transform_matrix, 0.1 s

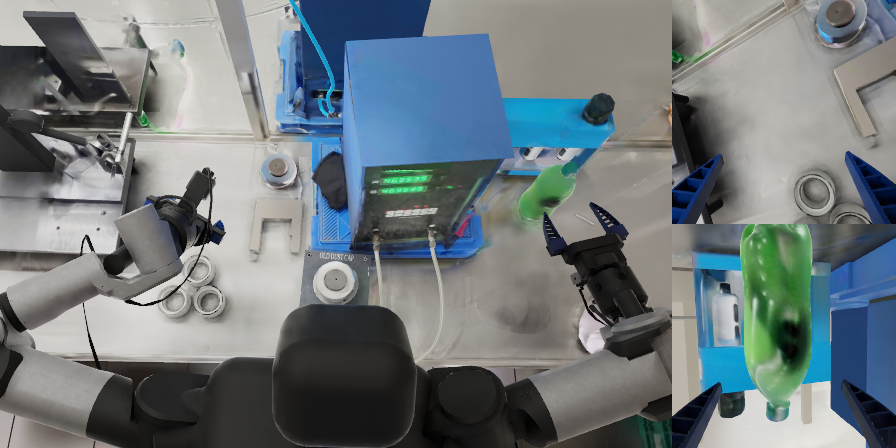R 445 -519 173, 93 23 -29, -24 97 0, 101. L 413 281 202, 54 0 -84, -38 -89 -24, 99. Camera 9 -20 1268, 34 0 -94, 2 -100 0
right matrix: -0.280 -0.240 0.930 0.445 -0.071 0.971 0.229 -0.519 -0.957 -0.001 -0.289 0.173; gripper: 0.101
left matrix: 0.754 -0.378 0.537 0.413 -0.446 -0.895 -0.003 0.281 0.482 -0.238 -0.843 0.202; gripper: 0.099

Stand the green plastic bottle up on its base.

right matrix: -0.286 -0.239 0.928 0.440 -0.071 0.971 0.228 -0.520 -0.956 0.000 -0.294 0.173; gripper: 0.102
left matrix: 0.754 -0.379 0.536 0.413 -0.448 -0.894 -0.002 0.281 0.481 -0.238 -0.844 0.202; gripper: 0.100
